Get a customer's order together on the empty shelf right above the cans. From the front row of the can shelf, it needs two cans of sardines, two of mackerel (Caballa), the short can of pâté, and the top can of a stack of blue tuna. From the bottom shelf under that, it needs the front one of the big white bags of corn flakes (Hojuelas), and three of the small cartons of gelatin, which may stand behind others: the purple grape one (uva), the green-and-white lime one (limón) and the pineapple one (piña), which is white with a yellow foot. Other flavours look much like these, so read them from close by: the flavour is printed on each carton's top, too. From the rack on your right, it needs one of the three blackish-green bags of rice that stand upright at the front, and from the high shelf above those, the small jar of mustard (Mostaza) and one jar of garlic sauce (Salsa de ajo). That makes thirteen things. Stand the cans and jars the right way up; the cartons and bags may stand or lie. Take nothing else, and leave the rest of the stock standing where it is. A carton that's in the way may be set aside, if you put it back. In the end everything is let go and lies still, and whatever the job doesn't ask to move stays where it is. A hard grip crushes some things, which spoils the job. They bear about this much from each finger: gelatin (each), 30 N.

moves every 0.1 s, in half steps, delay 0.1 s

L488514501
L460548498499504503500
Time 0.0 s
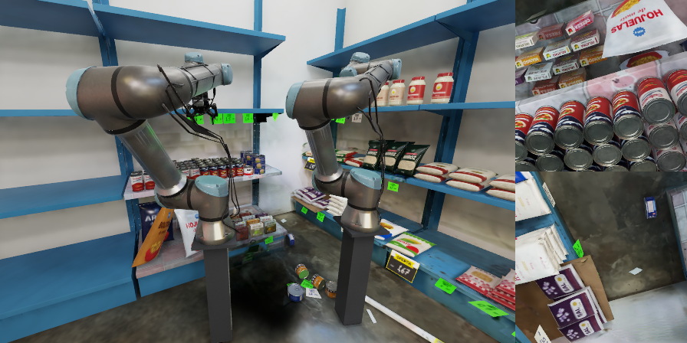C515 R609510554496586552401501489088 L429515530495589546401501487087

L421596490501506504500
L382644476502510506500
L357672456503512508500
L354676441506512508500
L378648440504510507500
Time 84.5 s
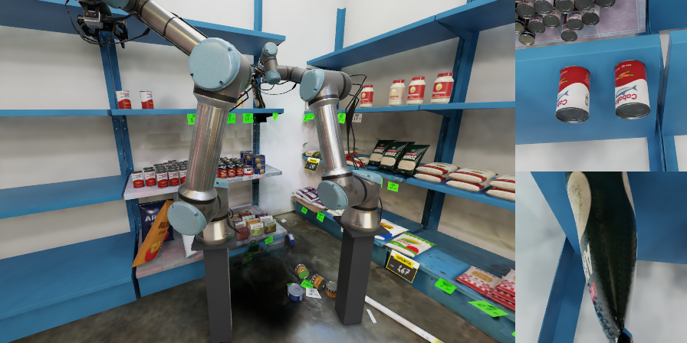C515 R496450629476537590406515469075 L361437479475553581404500471066

R493482471505498504500
R493486476
R494490480
R495490482
R494492484503498501500
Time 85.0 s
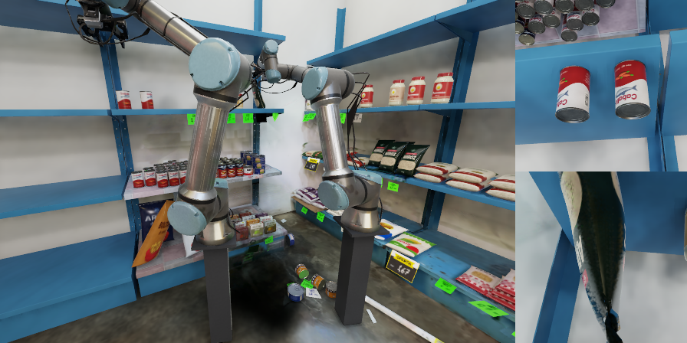C515 R496447624475535590406514468075 L361437479475553581404500471066

R494492484
R494494487504498502500
R494494487
R495496489
R496496491
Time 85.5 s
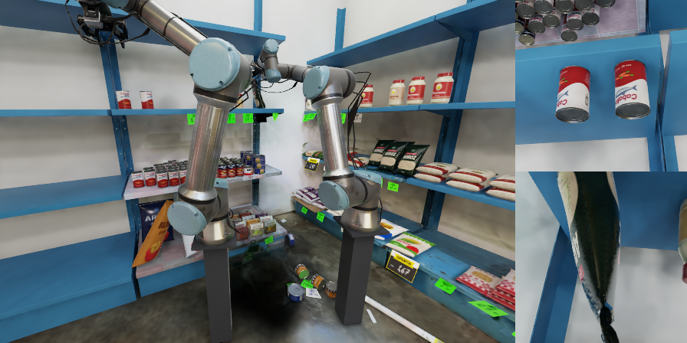C515 R495446623474533591406514468075 L361437479475553581404500471066

R496496491501500502512
R494496492501500502513
R494496492501500502513
R494496492501498502513
R496498491501498502505
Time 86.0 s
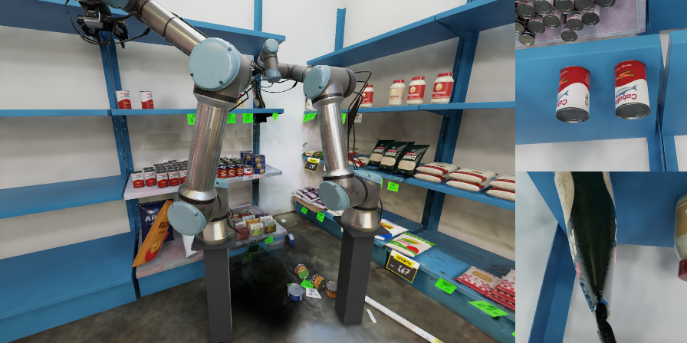C515 R495445621474533591406514468085 L361437479475553581404500471066

R497498492
R496498491
R496496493
R494496492
R496496493
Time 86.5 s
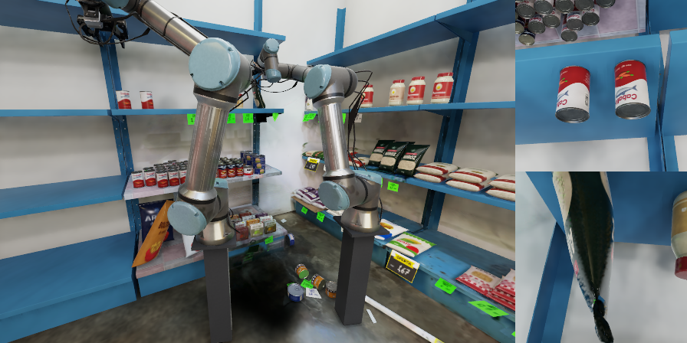C515 R495445620473532591406513468088 L361437479475553581404500471066

R496498493
R497498495
R498498497
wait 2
R497506495
R497520485498498501500
R493544468497498502500
R493574450492496503500
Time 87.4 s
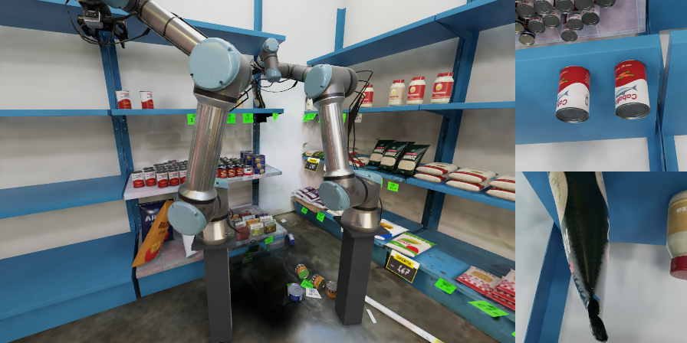C515 R494445619473532591406513467088 L361437479475553581404500471066

R490604427489494502500
R491634405485494503500
R495658385483492504500
R502678366483492504500
R509692352481492503500
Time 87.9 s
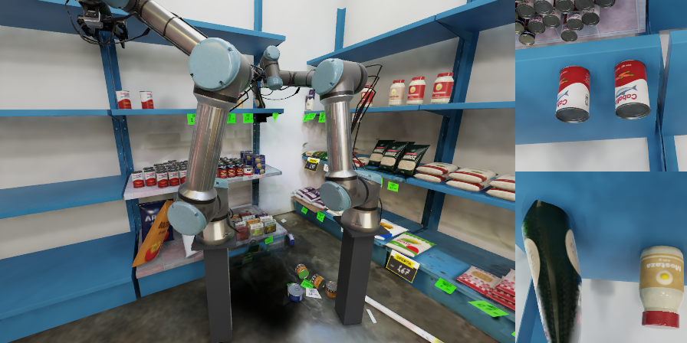C515 R493464606469538587407509464088 L361437479475553581404500471066

R516698345481492503500
R522698343481492503500
R527688347482492502500
R529670360484494501500
R528644380487494502500
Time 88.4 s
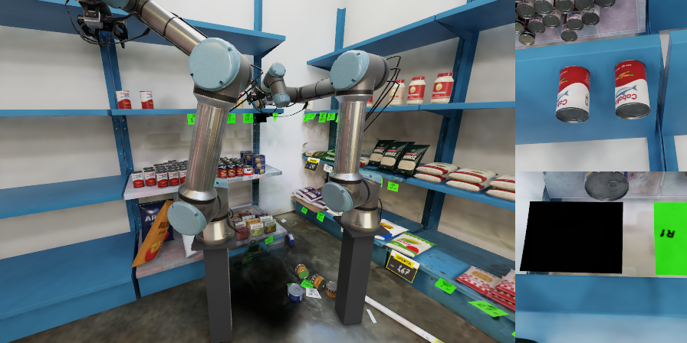C515 R495490585466545583409504460088 L361437479475553581404500471066

R523608409491496501500
R516572441494498502500
R510542464
R505524482
R502512492
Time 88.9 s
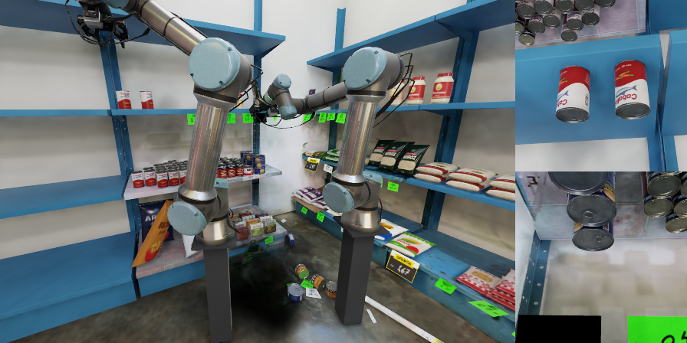C515 R498505572464548580409502458088 L361437479475553581404500471066

R501506497
R499504498
hold
hold
R498532518499498498500
R496610558492498496500
